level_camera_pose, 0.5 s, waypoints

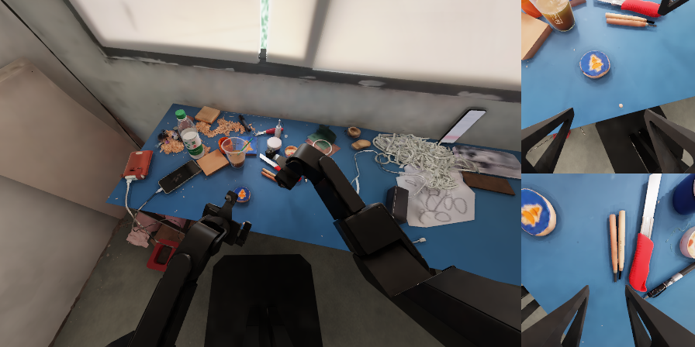R 94 538 288, -16 98 12, 59 0 80, 50. L -82 537 148, 25 82 52, 90 0 -44, 99. Base. Camera 614, 1 86 51, 100 -1 0
R524635322484598512559500580050 L479634287525582552590500456099 B500500500

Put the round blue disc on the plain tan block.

R523635322484598512560500580050 B525499498
